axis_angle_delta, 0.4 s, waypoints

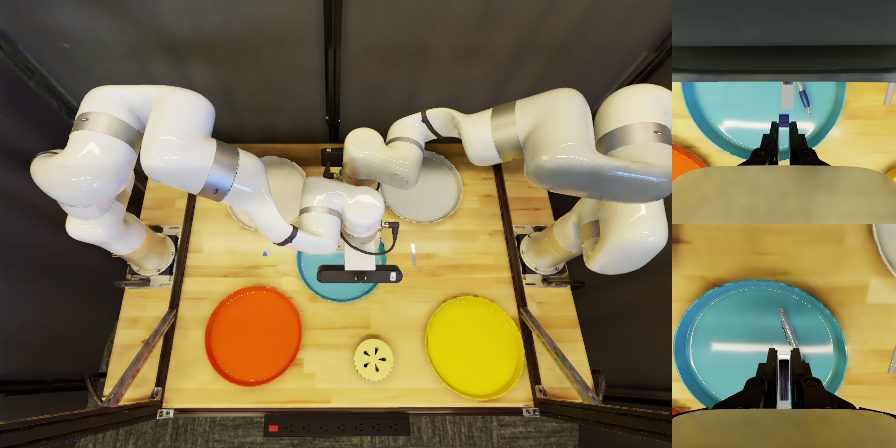R 64 -16 131, -10 1 -99, 1 -100 -1, 10. L -24 -12 130, 3 0 -100, 0 -100 0, 9. Camera -306 39 1015, 37 -1 -93, 0 -100 0

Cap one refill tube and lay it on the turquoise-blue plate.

right position: -0.3 -0.1 -0.1; rotation: -0.96 -0.10 -0.26 0.2; gripper: 0.4
left position: 0.2 -0.5 -0.1; rotation: 0.74 0.41 0.53 0.1; gripper: 0.3
